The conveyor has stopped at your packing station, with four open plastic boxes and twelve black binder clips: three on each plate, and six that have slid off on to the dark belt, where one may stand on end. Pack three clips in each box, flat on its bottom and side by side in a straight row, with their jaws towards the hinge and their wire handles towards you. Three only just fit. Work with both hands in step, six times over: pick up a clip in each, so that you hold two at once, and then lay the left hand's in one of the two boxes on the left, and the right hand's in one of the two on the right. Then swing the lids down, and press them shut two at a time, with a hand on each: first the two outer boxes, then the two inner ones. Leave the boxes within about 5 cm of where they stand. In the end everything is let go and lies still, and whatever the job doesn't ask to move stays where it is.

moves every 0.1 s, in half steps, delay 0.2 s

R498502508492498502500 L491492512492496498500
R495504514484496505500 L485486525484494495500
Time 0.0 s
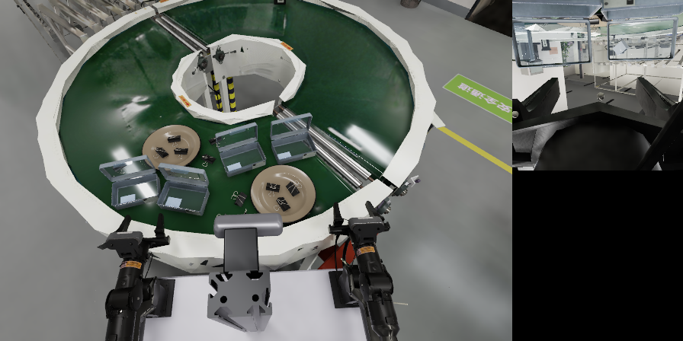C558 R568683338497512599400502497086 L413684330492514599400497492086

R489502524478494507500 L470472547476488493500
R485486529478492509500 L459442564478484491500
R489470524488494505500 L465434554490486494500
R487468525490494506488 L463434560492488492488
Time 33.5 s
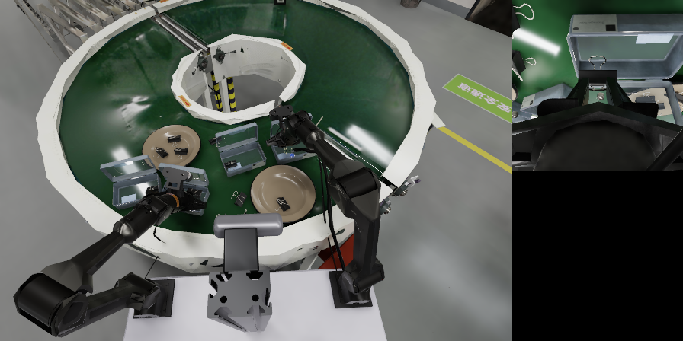C558 R524698405495591542404507474019 L441698351511581558402500519019

R496524500494494504490 L500510504488500503490
R496534500492494504490 L500512504482500505490
R498542502492496502490 L500512504480498505490
R500548500490500500490 L500514502482498503490
R502548500492500500490 L500518500482498503490
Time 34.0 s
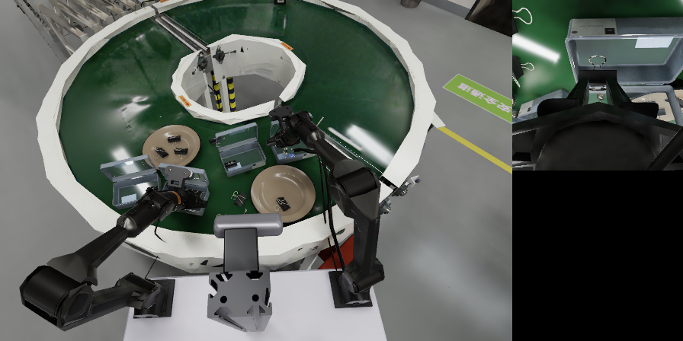C558 R523699405493591540404505472019 L441700352510584553402499520019

R500544500494500500490 L502526500484500503490
R500540500 L502530498484500503490
R498538498 L502532498488500501490
R498536498 L504526496494500500490
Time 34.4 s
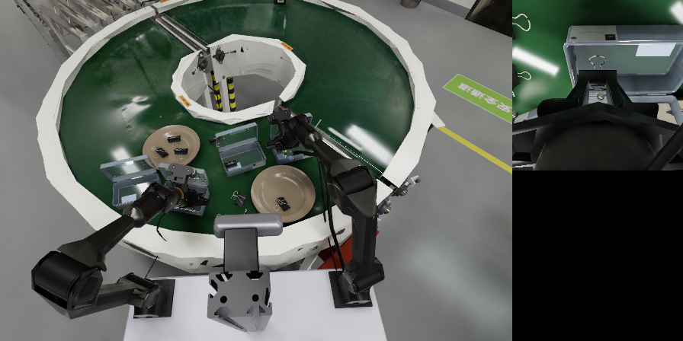C558 R523704406493592538404505471019 L441704353507589545402499519019

R500528496 L504514498
R496526496 L504514496
R494524496 L504514494
R494522496 L504514492
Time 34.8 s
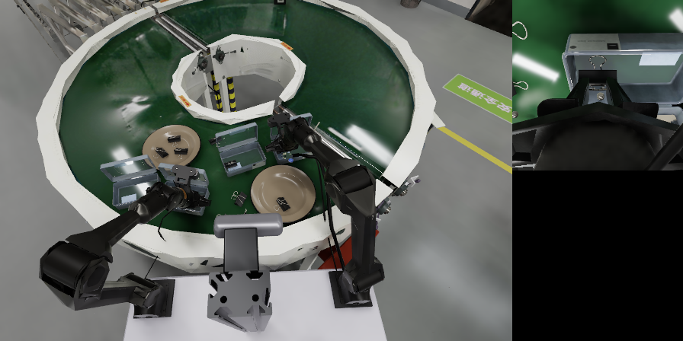C558 R523707406493592538405505470019 L442708353507590542402499519019

R494522494 L508512492
R492522494 L512510491
R494520494 L510508492
R498522496 L506508492
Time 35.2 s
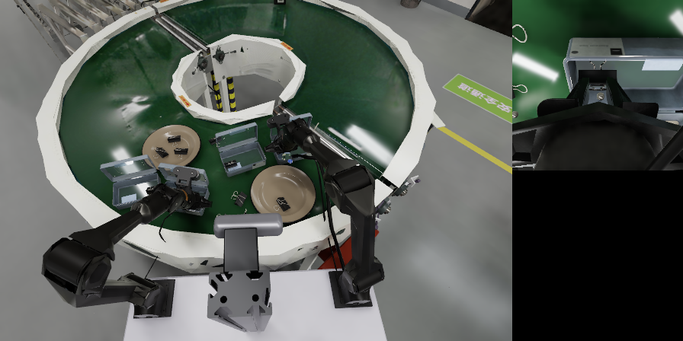C558 R522709406492592538404504471019 L443710353507590542402499518019

R500520496 L502506492
R500518496 L502502492
R500516494 L500500492
R500514496 L500500492
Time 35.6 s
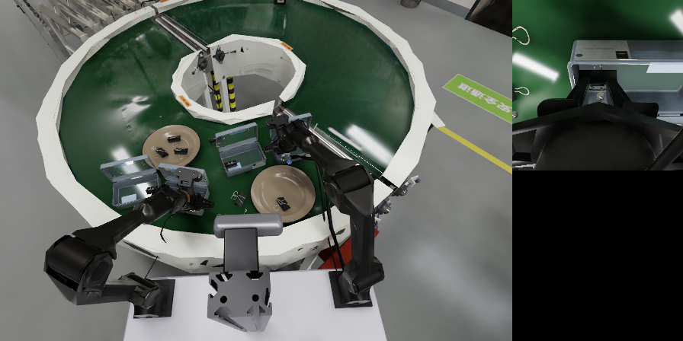C558 R521710406492592538404504471019 L443712353507590542402499518019

R500512496 L500500492
R500508498 L500500492
L500500494
L500500494
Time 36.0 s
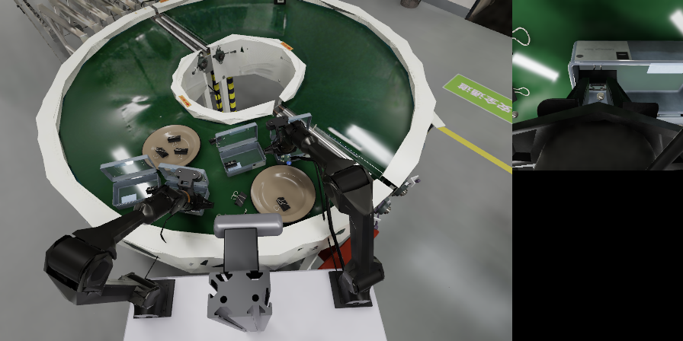C558 R521711405493593537404504471019 L444712353507590542402499518019

L498500494
L498500496
L498500496
hold
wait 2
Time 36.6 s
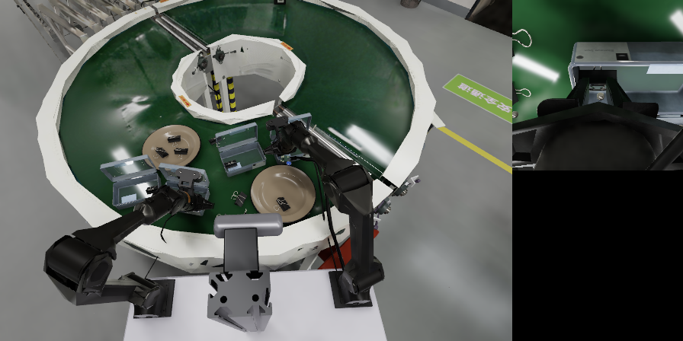C558 R521711405493593537404504471019 L444712352507591542402499518019

R500500498498500500514 L500500500500500500514
R500500500498500500510 L500500500500500500510
R502500498498500500507 L500500500500500500507
R502498500
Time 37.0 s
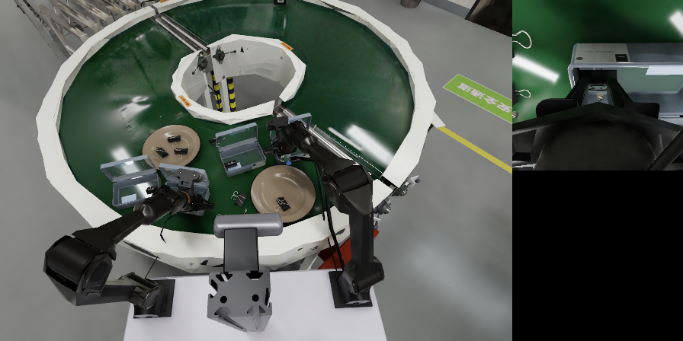C558 R521712405493593537404504471025 L444712352507591541402499518024

hold
hold
R498490498 L500490500
R498482496 L500480498
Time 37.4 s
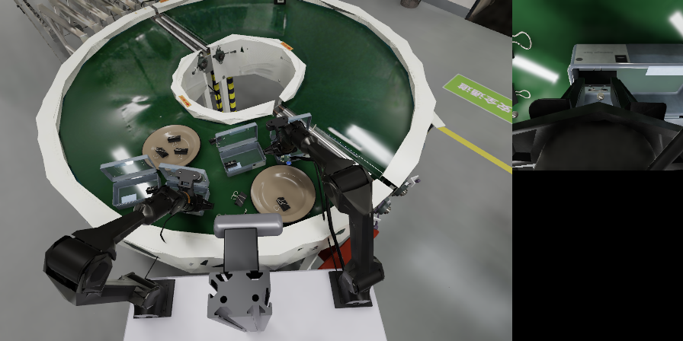C558 R521712405493593536404504471029 L443712352507591541402499518028

R498468494 L498468496
R498456492 L500458496
R498450492 L498442498
R496448490 L492432498
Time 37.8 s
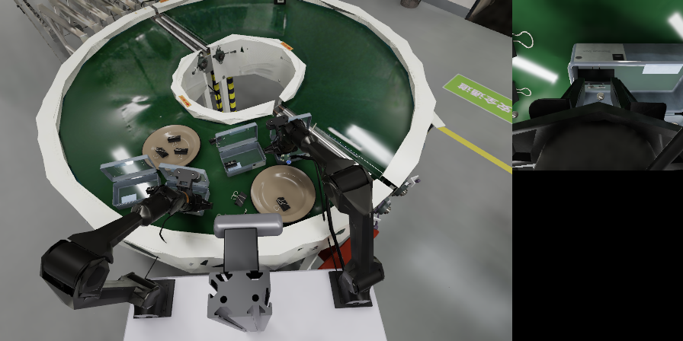C558 R522710405494593535404505472029 L443709351506591541402499517028

R491454486502496502500 L482424499500504504500
R485460479500492502500 L472420499500504504500
R485468481500492502500 L472432499
R479474477500490500500 L468432501500504504500
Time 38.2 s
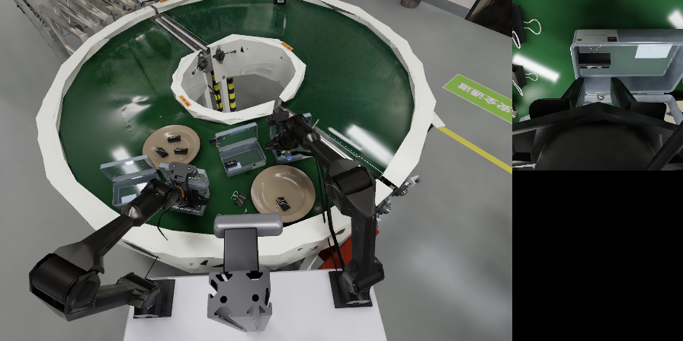C558 R521703403493593536404504471029 L442698350506591541402498519028

R475478475500488500500 L466428506500506506500
R471482473498486500500 L462424508502508506500
R469486467498484500500 L461428524502508506500
R468488462496482500500 L460434538500508504500
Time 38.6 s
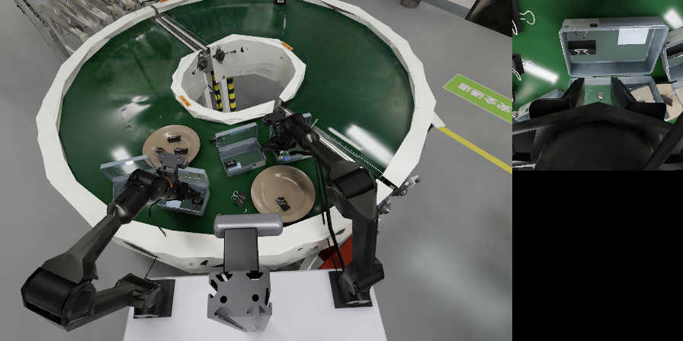C558 R518700400492593535406504466029 L436687350505591541402496520028

R468488462496482500500 L462440548500508504500
R468492460496482498506 L463458560500510504506
R468496458496482498506 L465470570500510504506
R468498458494482498500 L467478575500510504500
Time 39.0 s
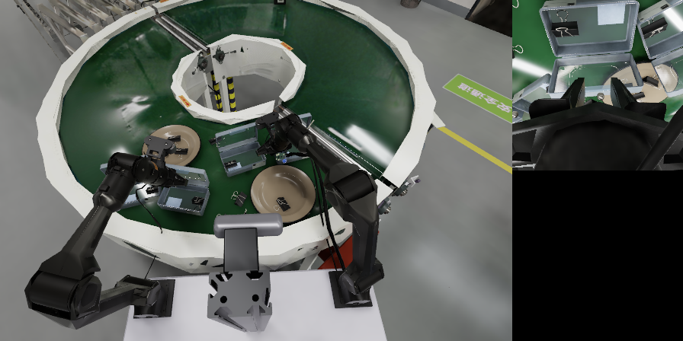C558 R513697395489594533410505457030 L429675356504591542403493524029

R468500460494482498500 L468484579500508504500
R466504460494482500500 L468488583502508502500
R466502460496482500500 L470490583502508502500
R466504460496482500505 L468496583502510502505
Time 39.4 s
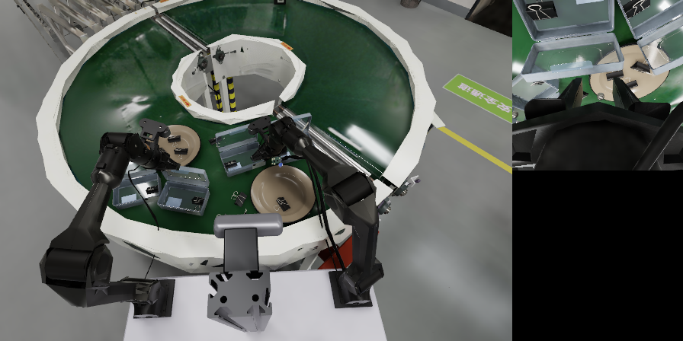C558 R507697390487594530415505448034 L423672368503591541404490528033

R466506460494482498505 L468502581502510502505
R466506460494482498500 L468506579504510502500
R466506458494482498500 L467514575504510502500
R466506460494482500500 L463518572504510502500
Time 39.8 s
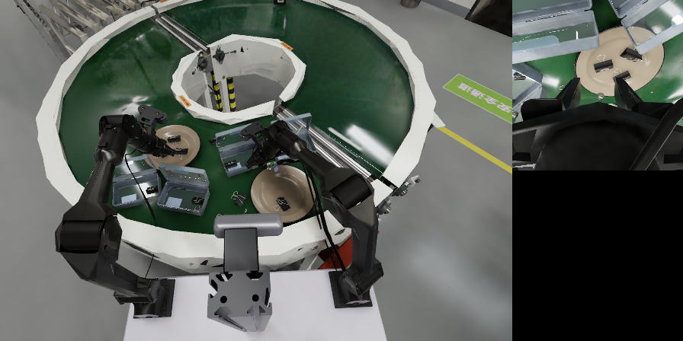C558 R502697385485595528420505440038 L417673381503591540406488532038

R466506460494482500500 L463518568504510502500
R468506460494482500500 L461522566504510504500
R468508460494484498500 L461524564504510504500
R468508462494484498500 L461522560504510504500
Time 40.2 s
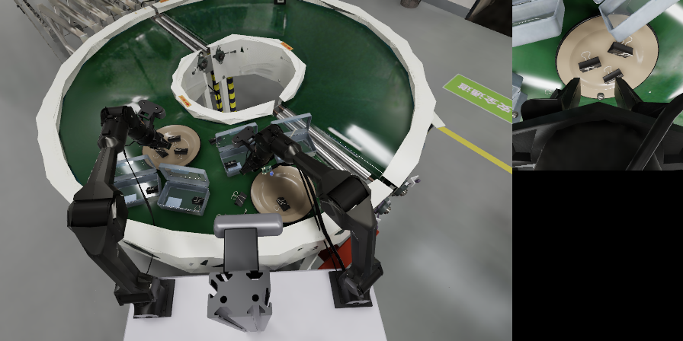C558 R496697380483595525427504432038 L411680393502592538408487537038

R470508465492484498500 L461524554504508504500
R473508469494486498500 L466522546506508502500
R477508473494488500500 L472516537506508502500
R481510477494490500500 L478504533508508502500
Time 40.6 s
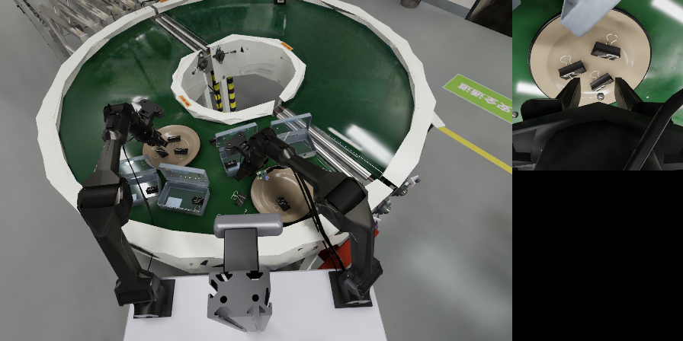C558 R491697375482596522433504426038 L404690402501594535411485542038

R483510479494492500500 L485496525510506502500
R485510481494494498500 L487490517512504501500
R487508483494494498500 L489486512512502501500
R491508484494494498500 L494486508510502500500
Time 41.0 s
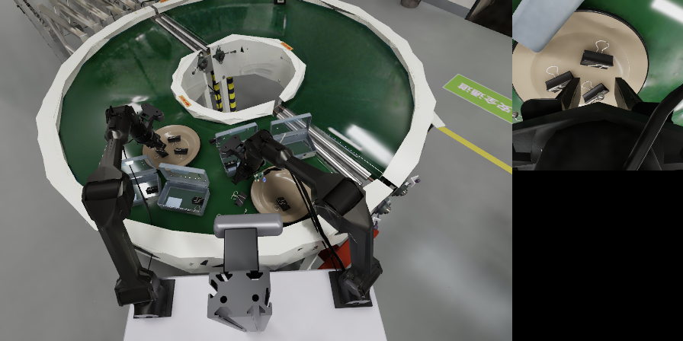C558 R488697372481596520437504422038 L400697405500594533412484546038

R493508486494496500500 L494486506510502500500
R493508486494496500500 L494486506510502500500
R491508486494496500500 L494486506510502500500
R491508486494496500500 L494484506510502500500
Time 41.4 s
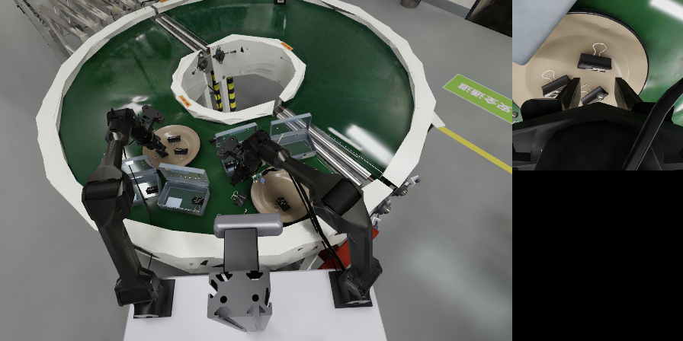C558 R486697371481596519439503421038 L399700406500594534413483547038

R493510488 L496478506510502498500
R496508490 L496472506510500498500
R498508490 L498470506510500498500
R498508492 L500468506510500498500
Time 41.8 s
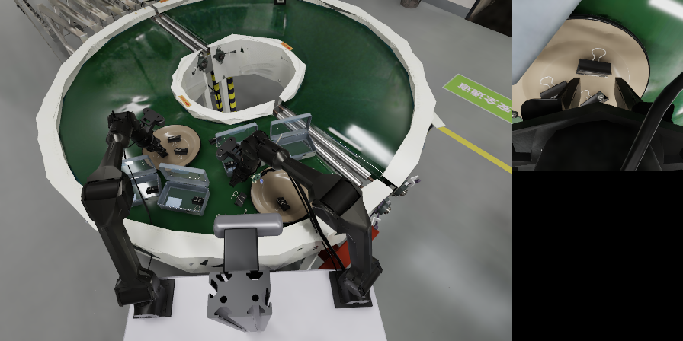C558 R485698370481596518440503420038 L398702406500594534414482548038

R498508490 L502468506510500498500
R498506492 L500466506510500498500
R500506494 L500468506508500498500
R500504496 L500474504506500498500
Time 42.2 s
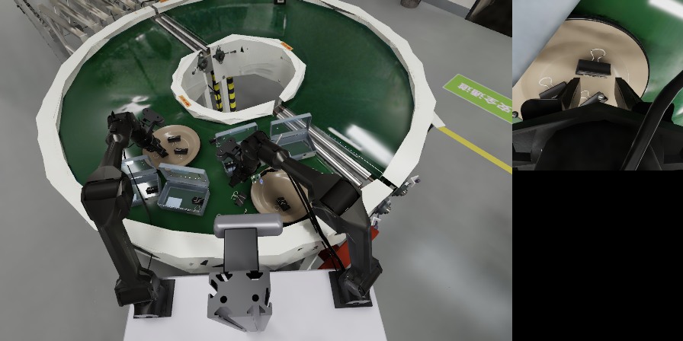C558 R485698370481597517440502420038 L398702406500594535414482548038

L502484504
L500490502
L500494502
hold
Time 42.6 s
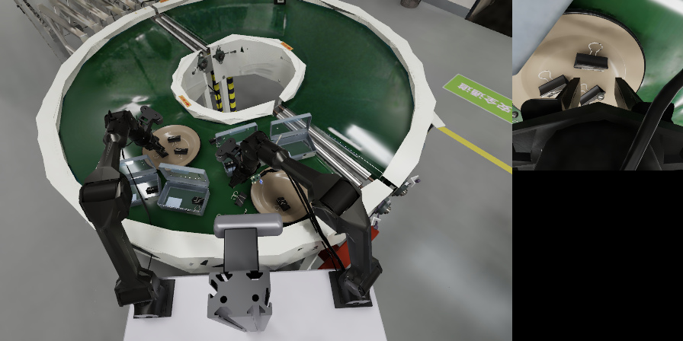C558 R485698369480597516440501420038 L398699406501593538414481547038

hold
hold
hold
hold
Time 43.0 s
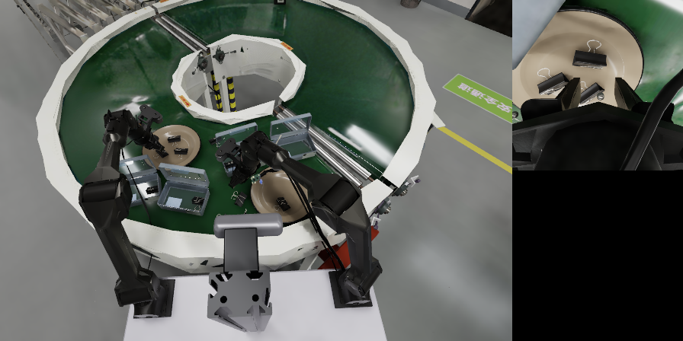C558 R485698369480597516440501420038 L398698407501592538414481547038

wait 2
R487506485500494498500
R473512469498490498500
R466522458496486496500
R468528460496488494500
